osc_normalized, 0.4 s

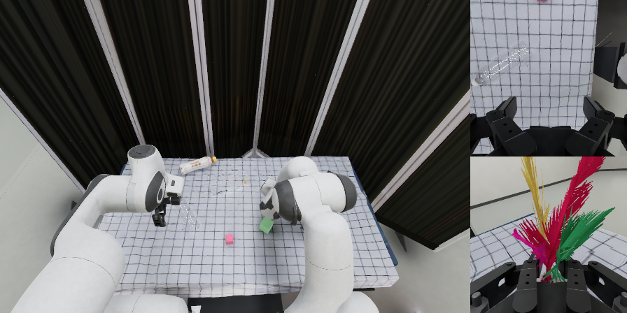R 391 -406 70, -49 -81 -32, -82 56 -14, 20. L 327 257 306, -3 1 -100, -100 -2 3, 85. Camera -79 9 1079, 67 -1 -74, 1 -100 2

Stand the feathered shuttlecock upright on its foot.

[-0.001, 0.008, -0.004, -0.006, -0.004, -0.002, 0.53, 0.000, 0.000, 0.000, 0.000, 0.000, 0.000, -1.00]
